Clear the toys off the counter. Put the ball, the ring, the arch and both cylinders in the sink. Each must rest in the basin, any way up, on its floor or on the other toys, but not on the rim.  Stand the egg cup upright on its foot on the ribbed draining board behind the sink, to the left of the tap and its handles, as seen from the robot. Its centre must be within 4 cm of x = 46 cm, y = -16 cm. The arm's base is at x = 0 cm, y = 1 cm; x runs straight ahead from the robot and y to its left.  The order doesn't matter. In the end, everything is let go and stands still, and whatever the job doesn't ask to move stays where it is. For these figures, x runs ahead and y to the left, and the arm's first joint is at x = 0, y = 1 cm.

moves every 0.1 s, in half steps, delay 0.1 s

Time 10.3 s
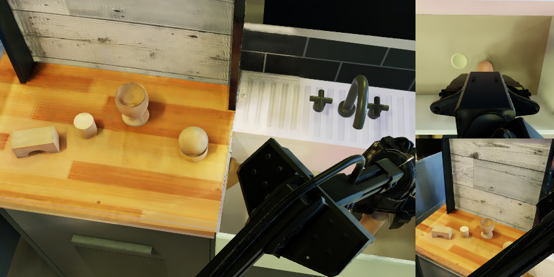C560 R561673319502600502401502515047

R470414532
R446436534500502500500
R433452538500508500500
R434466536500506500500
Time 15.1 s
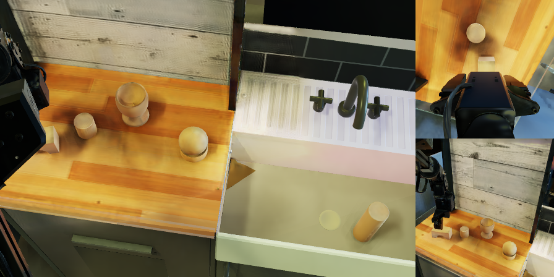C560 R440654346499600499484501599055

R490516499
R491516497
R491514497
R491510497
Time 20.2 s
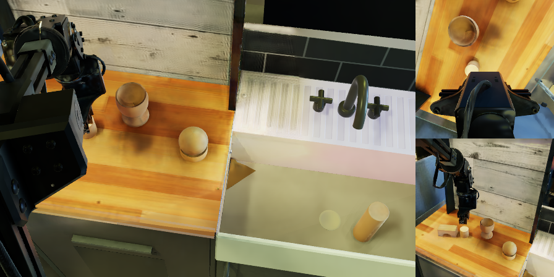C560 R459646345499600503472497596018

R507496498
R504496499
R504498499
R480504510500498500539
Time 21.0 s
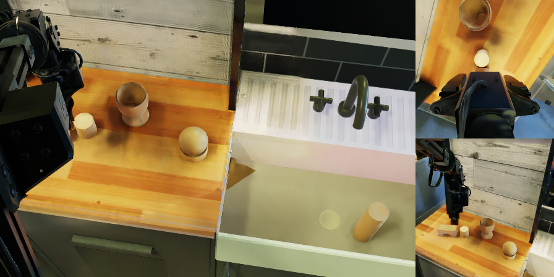C560 R449648349499600503475496597055

R466520501497504501500
R478526501
R480526501498502499500
R485522501
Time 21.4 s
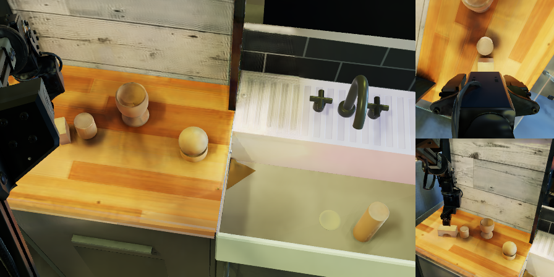C560 R445652349499600500477499597055

R490520499
R494516498
R496514499
R497516497
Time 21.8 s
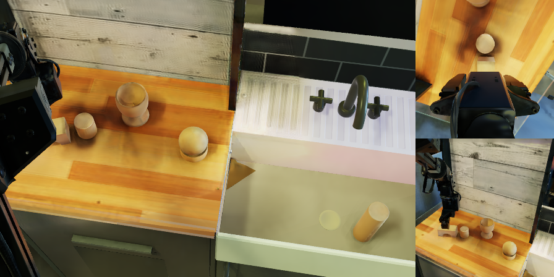C560 R444655349499600500477499597055

R497516497498502499500
R497514497
R497510497
hold
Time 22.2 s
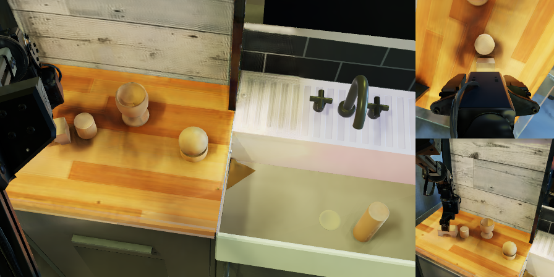C560 R444657348500600499478500597055

hold
hold
hold
hold
hold
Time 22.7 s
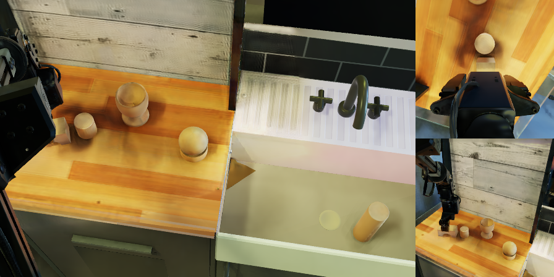C560 R443657348500600500478500598055

hold
R496510501
R487518502
R490518499
R494516500
R496514501
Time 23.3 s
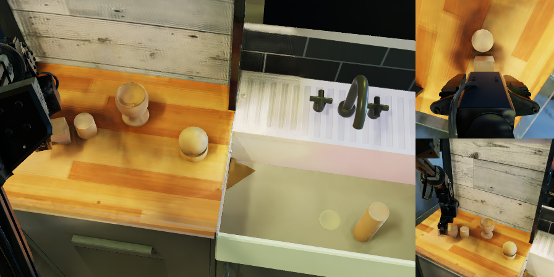C560 R442661348500600499478501598055

R497516501
R499516502
R499510502
R499510504
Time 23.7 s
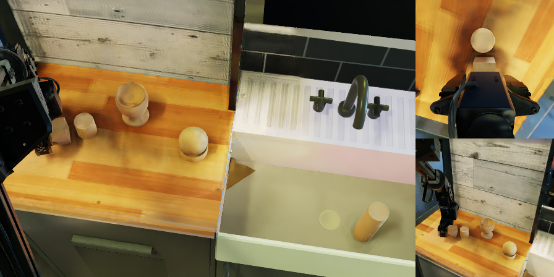C560 R442664348500600499478501598055

R499510504
R499510502
R499504502502500501462
R499500504502500501462
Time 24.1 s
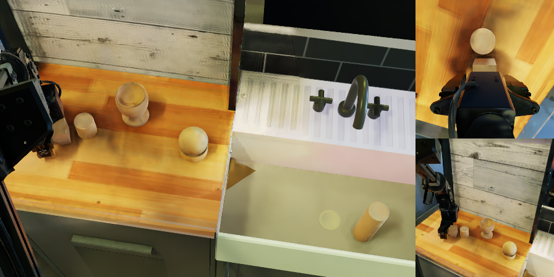C560 R442666348500600499478501598044

R499500502500500500474
R500498500500500500489
R500498500500500500490
R499498502500500500490
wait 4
R502464505504500501490
R505430510508498503490
R533416508504492501490
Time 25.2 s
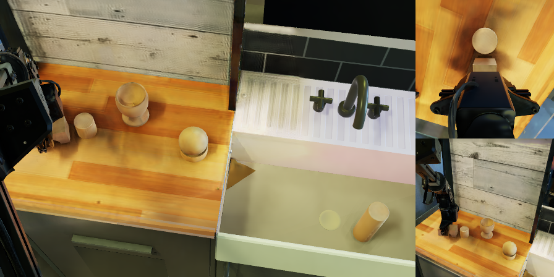C560 R441664349499600501478499598029

R562410505503488499490
R578432502501486498490
R589452502500488500490
R572468500500490500490
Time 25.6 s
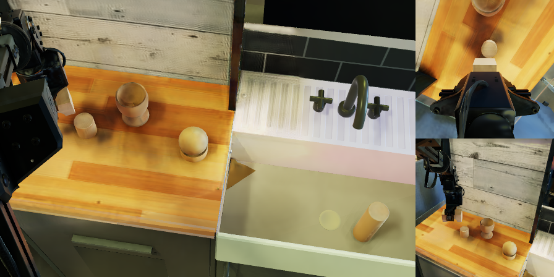C560 R448649350499600504466496594029

R573476496498490499490
R580482495499484497490
R566488494498490499490
R570490493500490500490
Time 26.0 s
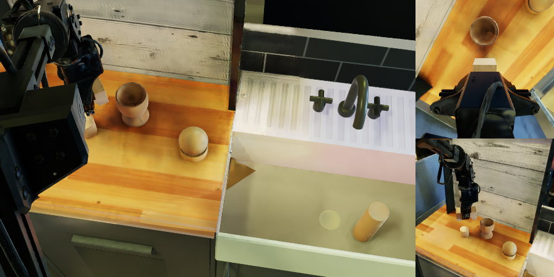C560 R462644350500600504455496589029

R578492490501482498490
R561496490499490497490
R566498487498490499490
R576500484498480499490
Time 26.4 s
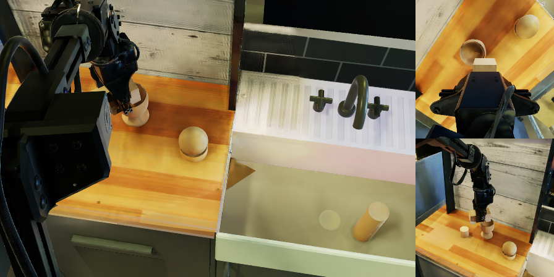C560 R471643349500600503445497583029

R560498487500490500490
R564498487500492500490
R573500479498480499490
R559500483498490499490
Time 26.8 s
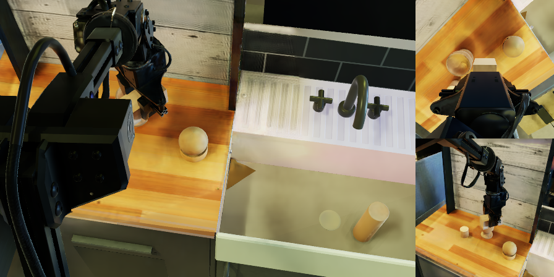C560 R481643346501600502433499574029

R566500483501492498490
R573502479501480498490
R580510473500478500490
R587520470498482499490
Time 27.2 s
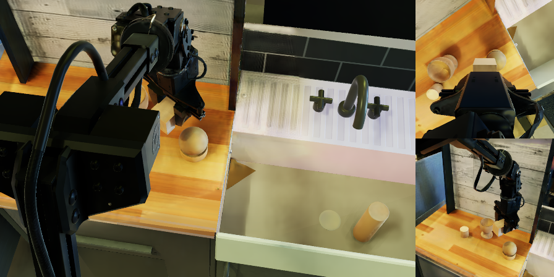C560 R492644344501600502423500563029

R559514477497492501490
R556522475496490501490
R563530472496480501490
R554530475496488501490
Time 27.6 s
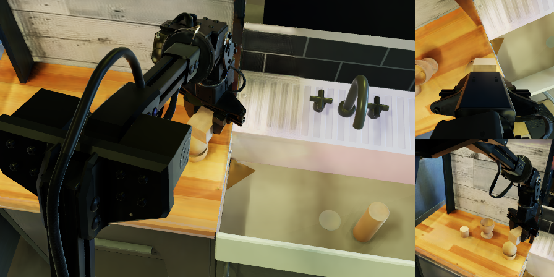C560 R503646341502600503415500552029

R556536475497492501490
R559546478499482502490
R556546475497484501490
R557552478497488501490
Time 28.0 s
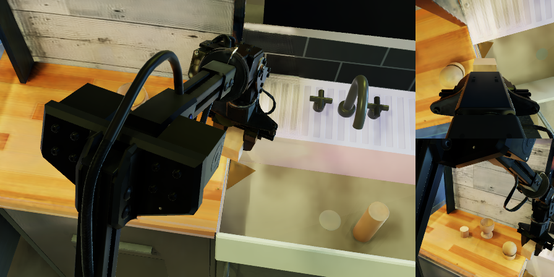C560 R512653338502600501408501540029

R555558482500484500490
R546552484500488500490
R542554483499490502490
R540562484500486500490
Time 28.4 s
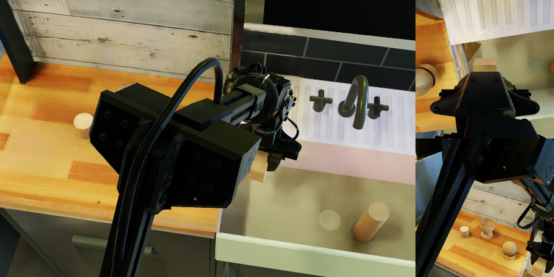C560 R520663336502600501404502529029

R530550487500492500490
R523554483497492501490
R523560489499488502490
R520544492500492500490
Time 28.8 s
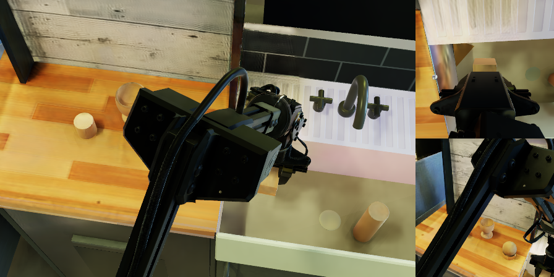C560 R524673335502600501402502519029

R514546486
R512542491500498500490
R515538495
R512532491
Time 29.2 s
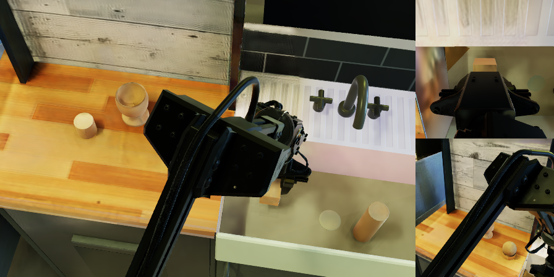C560 R525682334502600501401502516029

R509526493
R510520495
R508518494
R509518493
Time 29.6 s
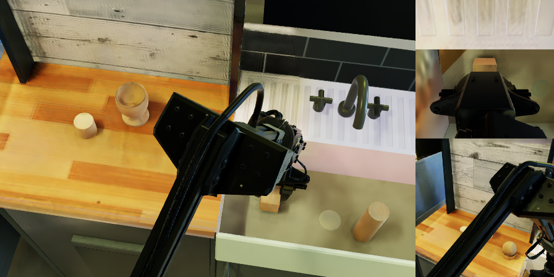C560 R526687334502600500401501516029

R510510495
R504504499500498500520
R499502502500496500520
R497500503500496500514
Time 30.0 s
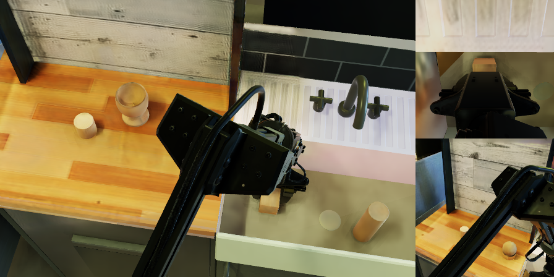C560 R526688334502600500401502516039

hold
hold
hold
R503500497
R503502497
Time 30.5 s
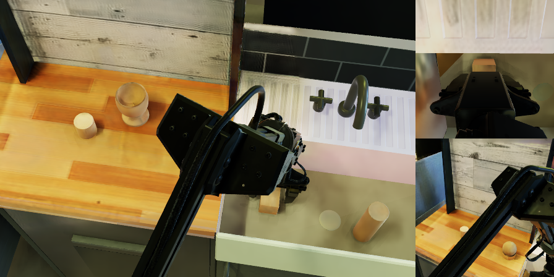C560 R526688334502600501401502515047

hold
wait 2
R503466499503500499500
R504432499
R493414508
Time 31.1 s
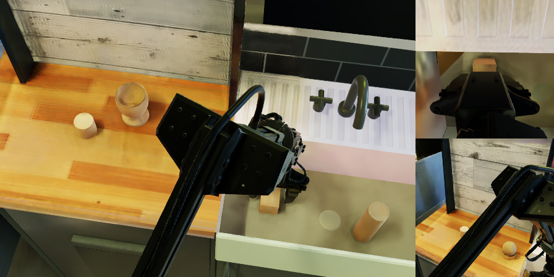C560 R526686334502600501401502514047

R480408520504498499500
R464410523
R456408527
R445406529503500499510
